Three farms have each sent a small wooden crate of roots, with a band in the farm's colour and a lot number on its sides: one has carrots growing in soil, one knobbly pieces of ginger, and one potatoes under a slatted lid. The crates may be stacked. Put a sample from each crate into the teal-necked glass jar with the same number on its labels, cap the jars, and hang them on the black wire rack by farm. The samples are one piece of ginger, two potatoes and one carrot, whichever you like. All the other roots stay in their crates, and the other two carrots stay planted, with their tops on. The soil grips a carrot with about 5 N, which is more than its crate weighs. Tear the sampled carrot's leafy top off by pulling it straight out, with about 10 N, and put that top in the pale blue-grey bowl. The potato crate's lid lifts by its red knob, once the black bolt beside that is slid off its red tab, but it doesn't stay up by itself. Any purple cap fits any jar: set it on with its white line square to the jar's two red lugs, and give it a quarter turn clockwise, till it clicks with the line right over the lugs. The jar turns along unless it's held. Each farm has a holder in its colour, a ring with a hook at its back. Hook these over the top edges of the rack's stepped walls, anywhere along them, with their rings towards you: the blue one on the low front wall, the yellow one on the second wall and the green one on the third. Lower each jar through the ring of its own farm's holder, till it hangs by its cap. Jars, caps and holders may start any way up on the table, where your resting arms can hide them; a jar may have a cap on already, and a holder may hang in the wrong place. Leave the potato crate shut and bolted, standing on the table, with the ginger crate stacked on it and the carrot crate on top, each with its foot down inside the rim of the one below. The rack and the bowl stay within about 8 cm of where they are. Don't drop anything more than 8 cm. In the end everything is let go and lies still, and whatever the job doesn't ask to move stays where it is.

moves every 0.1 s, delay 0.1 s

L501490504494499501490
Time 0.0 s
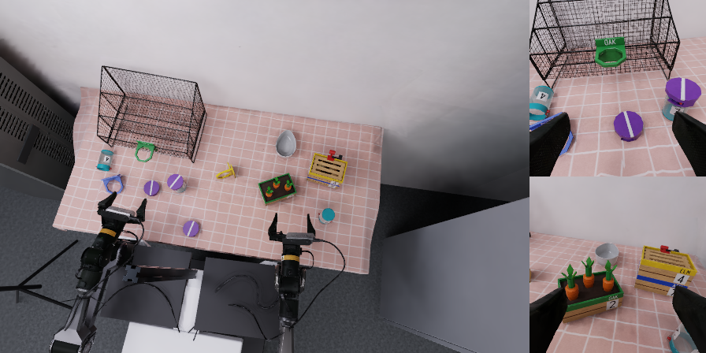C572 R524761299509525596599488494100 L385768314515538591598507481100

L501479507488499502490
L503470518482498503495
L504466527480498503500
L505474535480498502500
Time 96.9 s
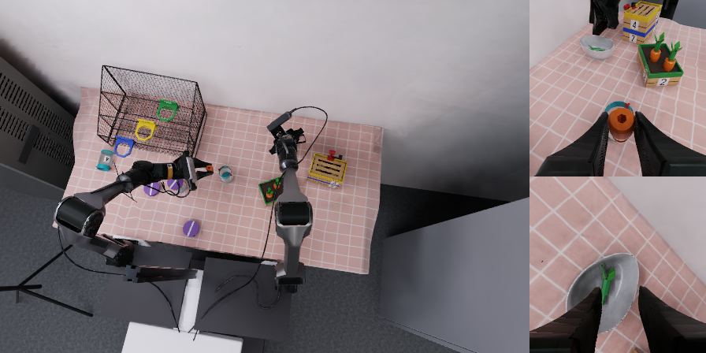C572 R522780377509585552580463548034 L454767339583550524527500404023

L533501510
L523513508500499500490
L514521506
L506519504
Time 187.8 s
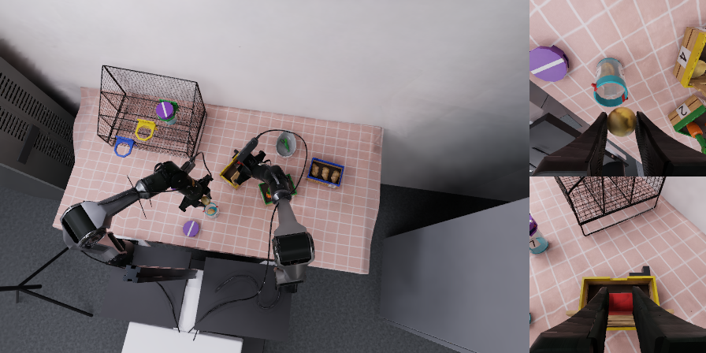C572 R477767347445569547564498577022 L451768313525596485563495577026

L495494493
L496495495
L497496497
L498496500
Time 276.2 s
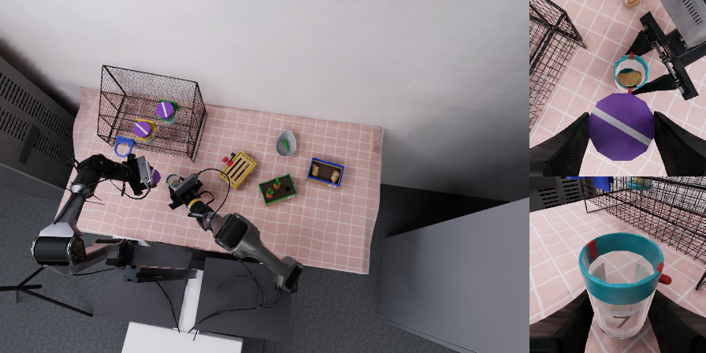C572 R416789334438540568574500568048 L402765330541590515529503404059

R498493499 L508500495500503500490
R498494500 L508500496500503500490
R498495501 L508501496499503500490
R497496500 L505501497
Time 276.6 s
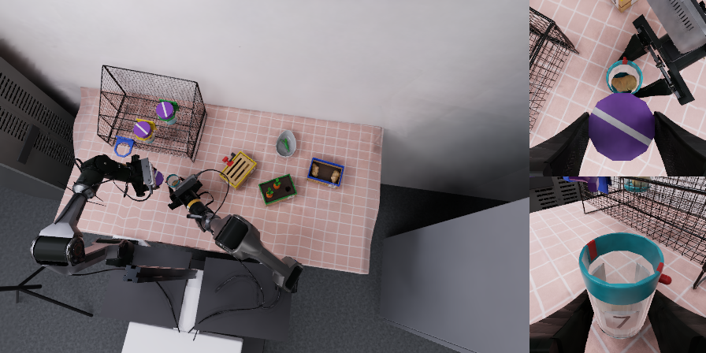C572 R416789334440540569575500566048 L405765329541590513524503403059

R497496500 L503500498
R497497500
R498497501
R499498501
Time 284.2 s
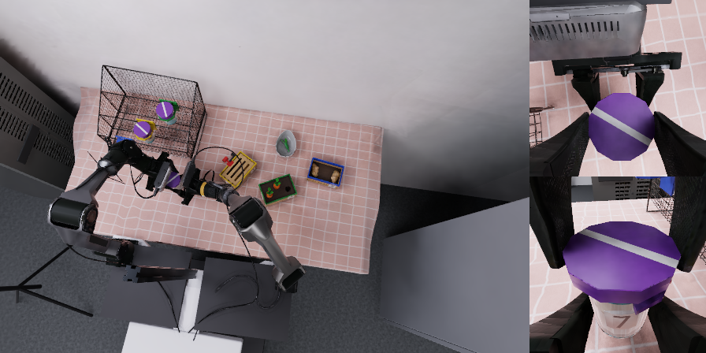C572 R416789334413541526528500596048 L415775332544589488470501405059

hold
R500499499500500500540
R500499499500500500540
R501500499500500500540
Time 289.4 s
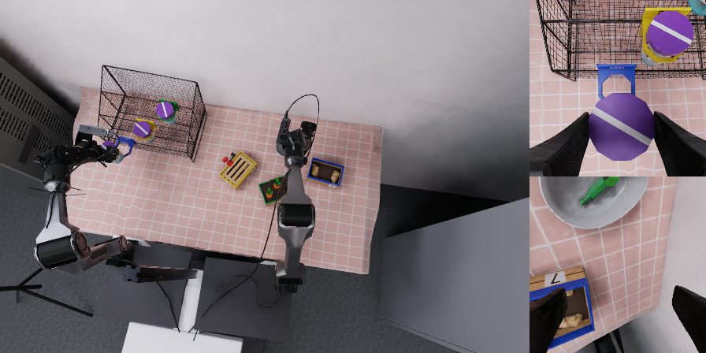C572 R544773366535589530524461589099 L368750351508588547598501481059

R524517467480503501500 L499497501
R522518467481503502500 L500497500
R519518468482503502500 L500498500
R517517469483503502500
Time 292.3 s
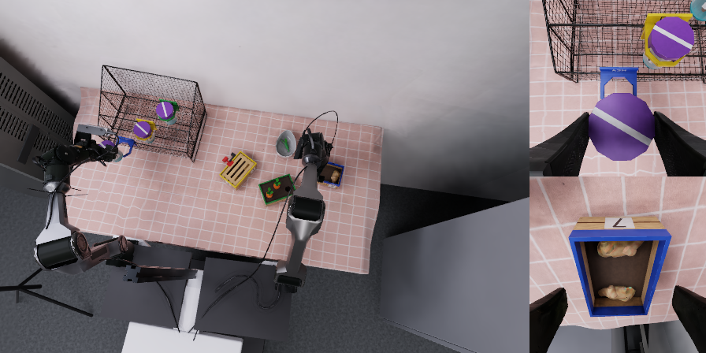C572 R558785347533594493528497596099 L368748352508587548599501483059

R505508500499501500500 L502501507
R506507501499501499500 L502502508502500500490
R506508501 L503502509
R505506502500501499500 L503503508501501499490
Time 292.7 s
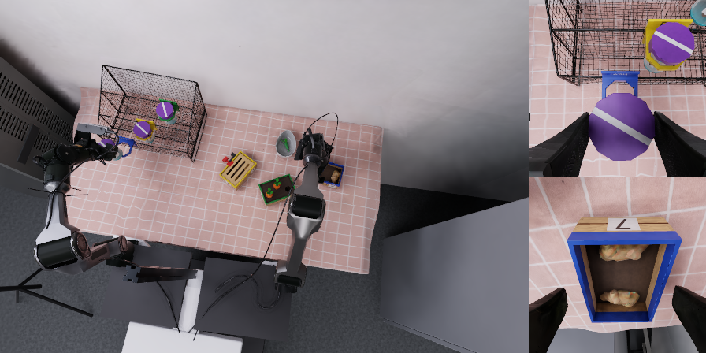C572 R558787346532594491529500596099 L368748353507586550599502483059

R506505502 L503504509501501499490
R506506503 L503505509502501499490
R507507503 L503505510
R507508503 L503506509502501499490
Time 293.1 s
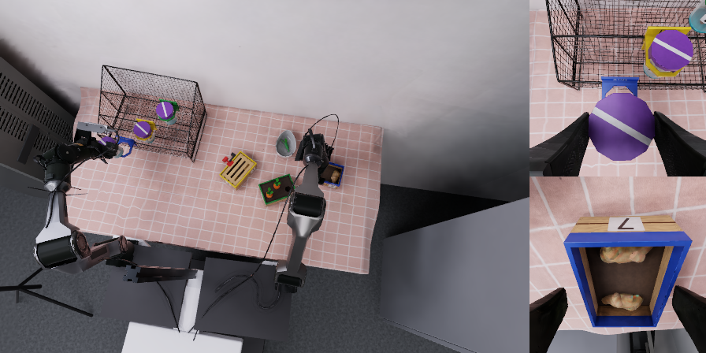C572 R559789346532594489530501595099 L369747355508585552599501484059

R506509502 L503507508
R506510502 L503507508501502499490
R506509502 L503508507
R506509502 L502509507503502500490
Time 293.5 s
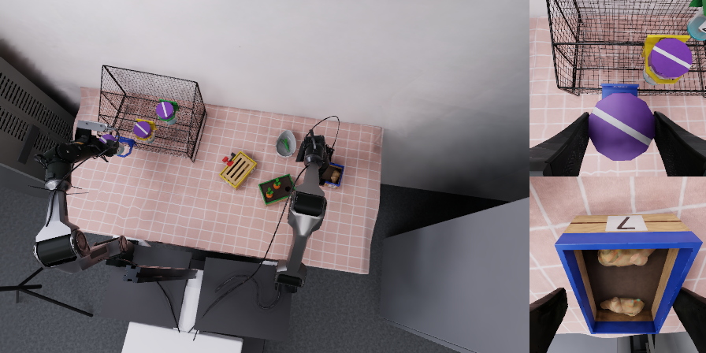C572 R560792345532594489530501595099 L369747357509584554599501483059

R506508502 L501510507506501499490
R506509502 L501511507507501499490
R505508502 L501510505507501499490
R504506502 L500509504504501500490
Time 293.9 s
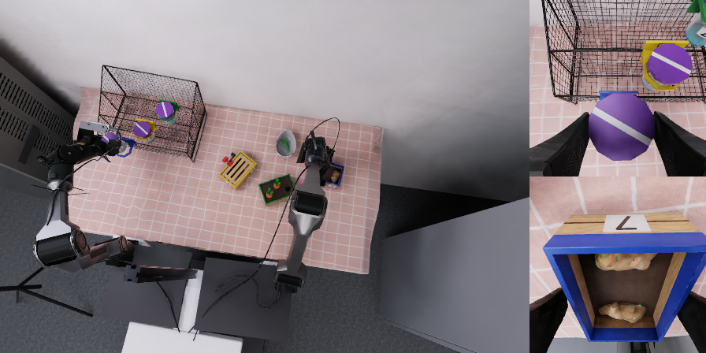C572 R561794345532594489530501595099 L370750359511580559598500482059

R504503502 L500510502
R503502502 L500511501
R503501502 L500512500
R503501503 L500511499
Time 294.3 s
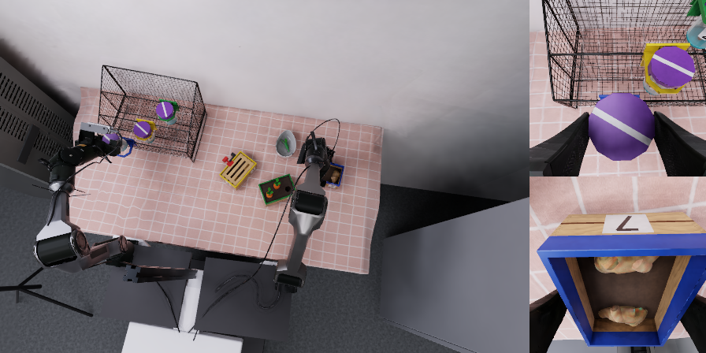C572 R561795345532594489530501595099 L370751360510578561598501482059

R503501503 L499510499
R502501502 L499510496
R502501501 L498509494
L498508493
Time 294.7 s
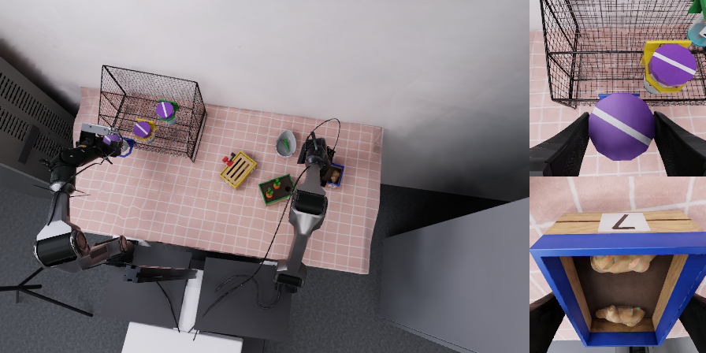C572 R562795346533594491529499596099 L370753359511579561598501482059

L499508495
L500509498
L501511500
L501512501
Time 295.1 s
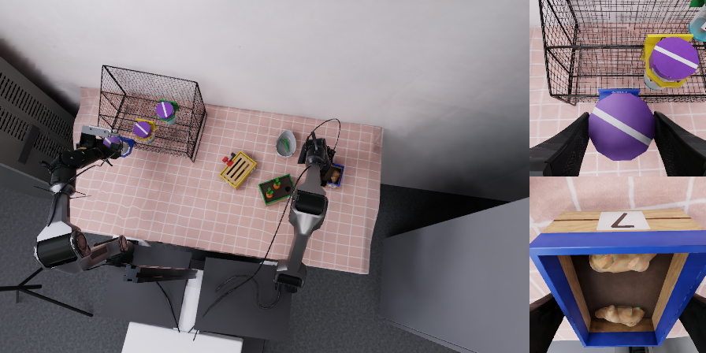C572 R562795346533594491530499596099 L370754358510578561598501482059

L501512500
L501513502497500500490
L502514503494501501490
L502515505492501501490
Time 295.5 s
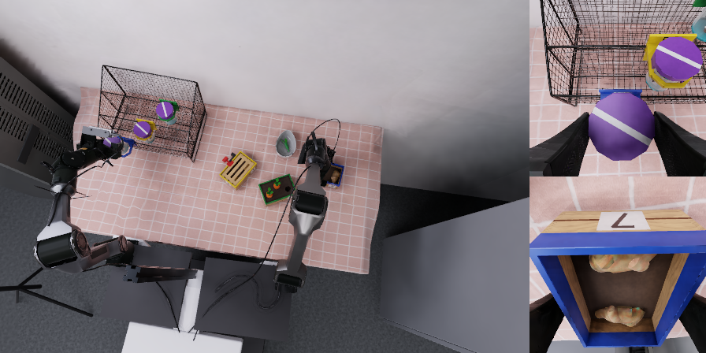C572 R562795346533594491530499596099 L370755359510579561598501482059

L502514506491500502490
L502513505492500502490
L502514503493500501490
L502514502493501501490
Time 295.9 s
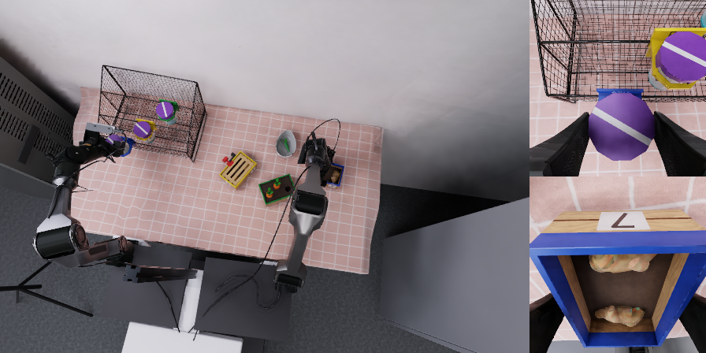C572 R562795346533594491529499596099 L370757361508583555598502483059

L502515502493501501490
L502515502494501501490
L502514501494501501490
L502515501496501501490
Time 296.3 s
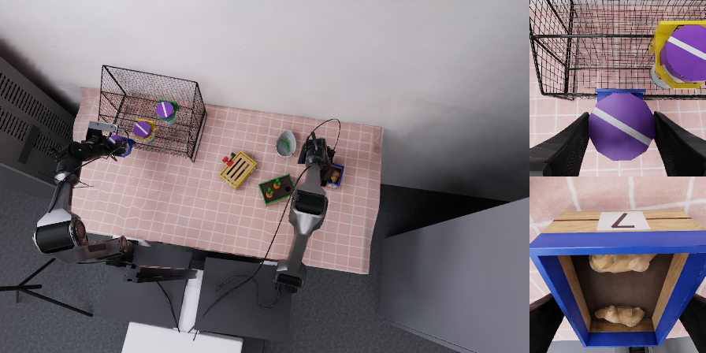C572 R562795346533594491529499596099 L370760361507585552598502483059

L502515500497501500490
L502516500
L502519500
L502520500497501500490
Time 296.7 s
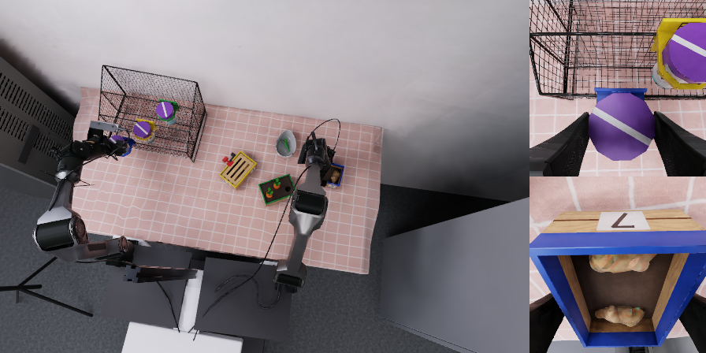C572 R562795346533594491529499596099 L370762362507586551599502483059

L502519500
L502519500
L503519499
L503519499
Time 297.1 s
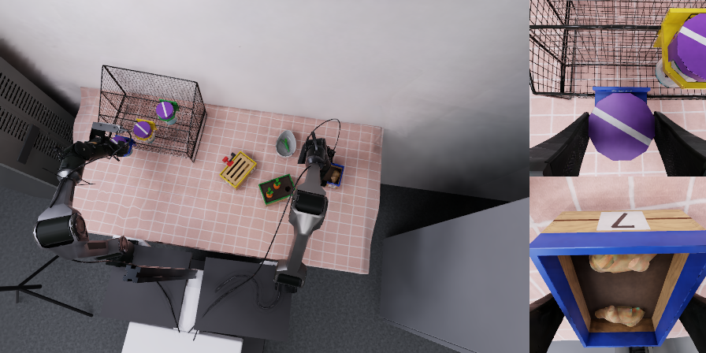C572 R562795346533594491529499596099 L370765362507586550599502483059

L503518499
L502515499
L502512498
L502510498
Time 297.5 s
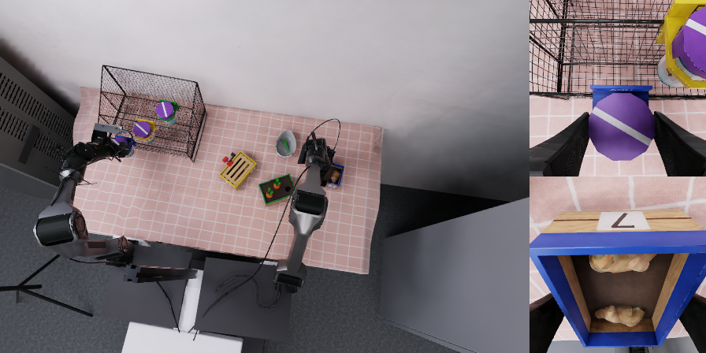C572 R562795346533594491529499596099 L370767362507586550599502483059

L502510498
L502510498
L502510498
L502509498
L501505498
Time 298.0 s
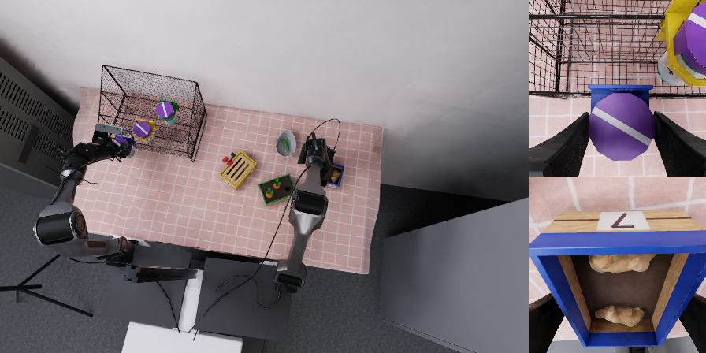C572 R562795346533594491529499596099 L370769362508587549598501482059

L501503499
hold
hold
R500500500499500500460 L500501500500500500518
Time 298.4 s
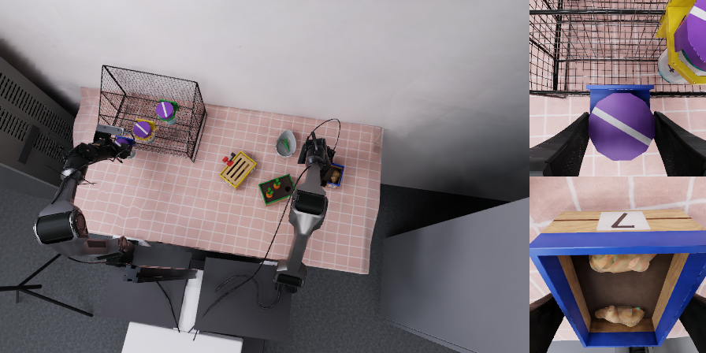C572 R562795346533594491529499596099 L370769362508587549598502482059

R500500500499500500460 L500501499500500500518
R500499501500500500460 L500500499500500500515
R500499501500500500460 L500501499
R500499501500500500460
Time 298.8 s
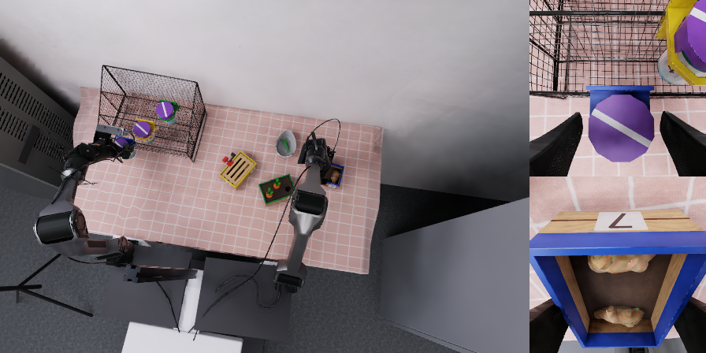C572 R562795346533594491529499596084 L370769362508587550598502482075

R500499501500500500460
hold
hold
hold
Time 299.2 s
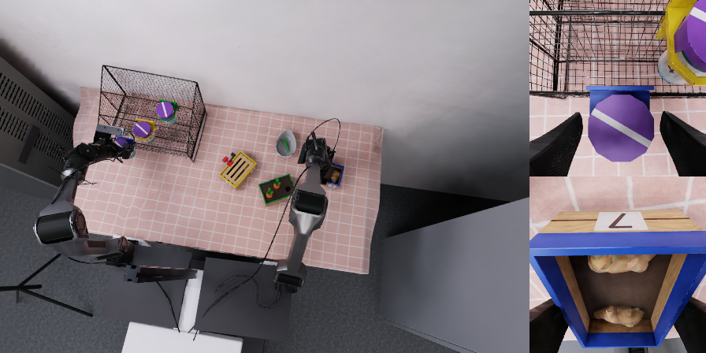C572 R562795346533594491529499596084 L370769362508587550598502482075

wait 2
R498484500500496500490 L498488492
R496467500500492500490 L495475485
R489456498500486500490 L495474477
R483450498501483500490 L496476474
R482457498501483500490 L497482477
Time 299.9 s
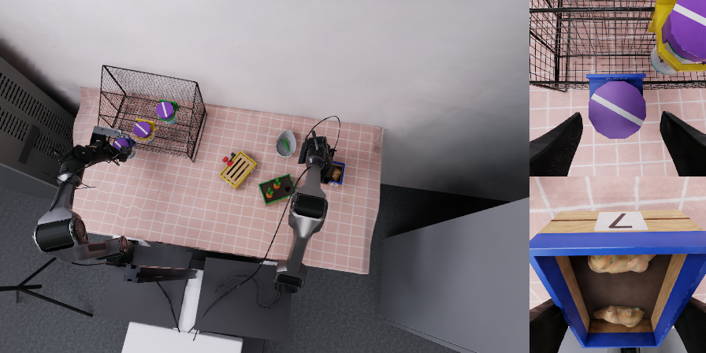C572 R561785346534594494519499598084 L370763357508587549598502481075

R476463494501483500490 L499492478
R471466491501483500490 L499498479
R470468490501484500490 L499501480
R466470491502483501490 L500501484
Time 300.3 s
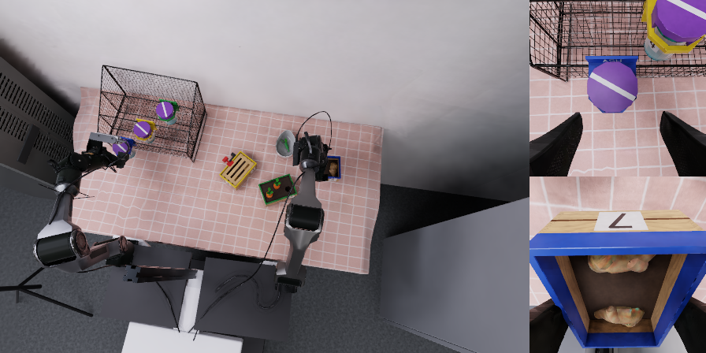C572 R554774344535594502500497600084 L370763350508587549598501481075

R463472490502483501490 L500500488
R461474489502483501490 L500499490
R458480488502484501490 L500498494
R456484487501485501490 L499496497
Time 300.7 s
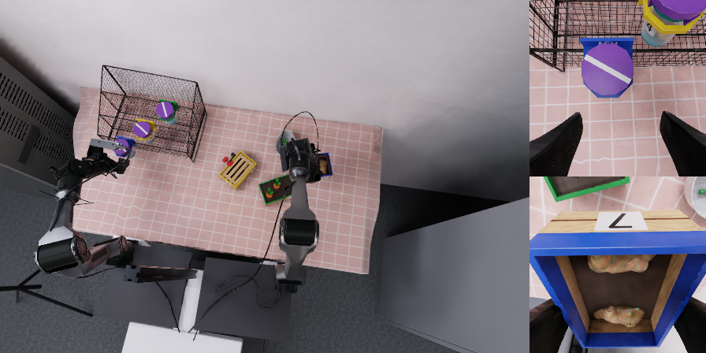C572 R542766342533594511482495598084 L371764346508587548598501481075

R455488487501485502490 L499495500
R467491490501489502490 L499495500
R467494490501490502490 L499495500
R464497489500489502490 L499495500
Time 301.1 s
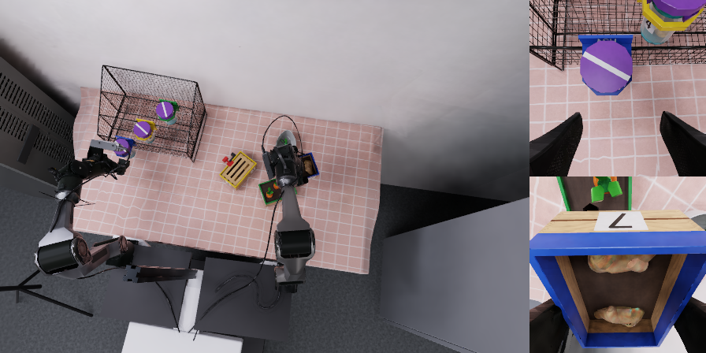C572 R530764339530594516469494595084 L371764346508587548598501481075

R457499488500488502490 L499497500
R466499491501491502490 L499498500
R466498491501491502490
R463498491502489502490
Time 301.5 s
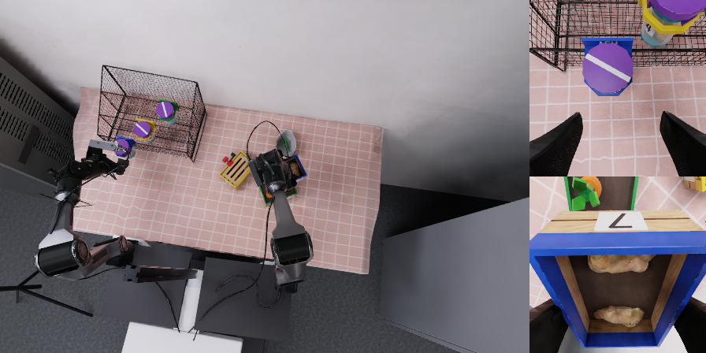C572 R519764336527595518458495590084 L370763346508587549598501482075

R457498491502487501490
R466498493502490501490
R467497494502490500490
R464495493503488499490
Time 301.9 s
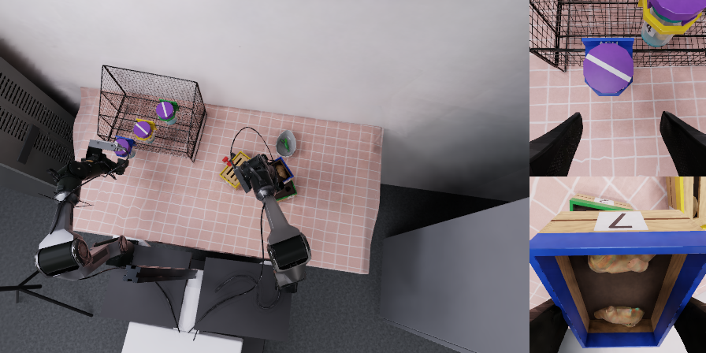C572 R507764333524595521447495584084 L370763346508587549598502482075

R460494493503486498490
R458498492502485497490
R459502492502486496490
R460505493501488496490
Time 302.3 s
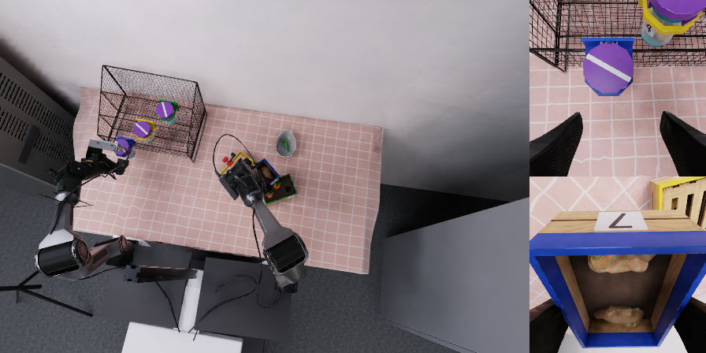C572 R493764330523594527433495574084 L370763346508587549598502482075

R462513492500490497490
R467516492500492498490
R472517492500494499490
R477516494500495500490
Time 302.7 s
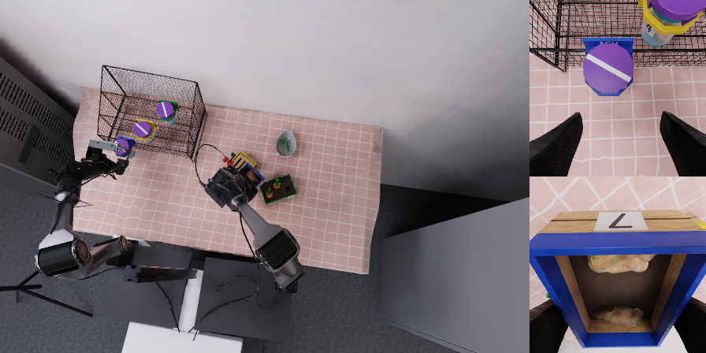C572 R482769327523593527426499568084 L370763346508587549598502482075

R481515495500496500490
R485513496500496500490
R488511497500497501490
R491508498
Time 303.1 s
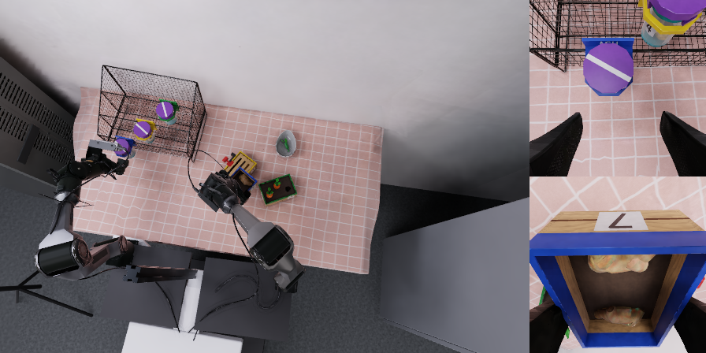C572 R477774325522594527424500565084 L370763346508587549598502482075

R492507498501498501490
R492506498
R491507498501497501490
R492507498
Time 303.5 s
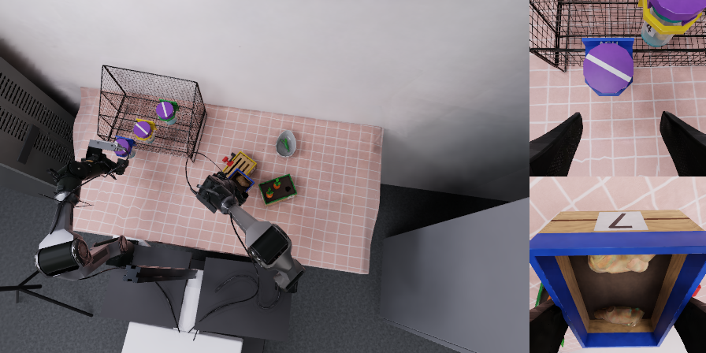C572 R474776325522594527423499564084 L370763346508587549598502482075

R493506498
R495504499
R497502500
R498501500
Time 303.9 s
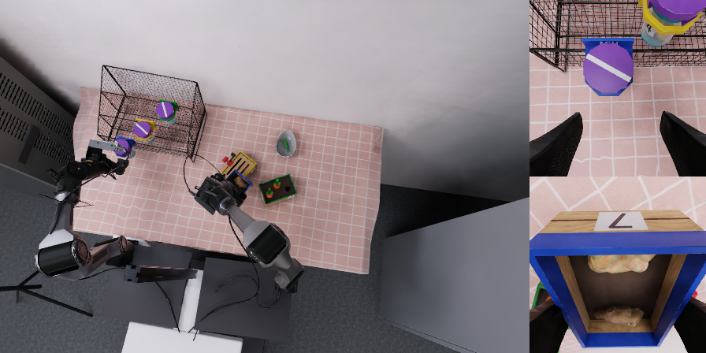C572 R473777324521594527423499563084 L370763346508587549598502482075

hold
hold
hold
hold
hold
